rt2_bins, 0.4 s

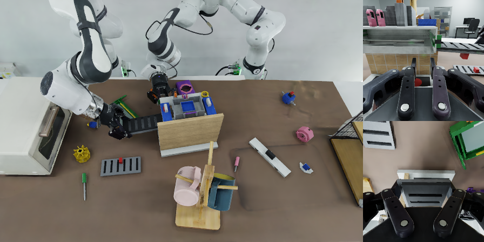R 525 -218 125, -9 55 -83, -98 -18 -2, 73. L 414 -79 128, 98 20 0, 20 -98 0, 27. Camera 1031 -35 884, -58 3 -81, 1 100 2

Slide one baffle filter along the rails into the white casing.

0 128 128 129 129 129 129 159 128 128 128 128 128 128 179
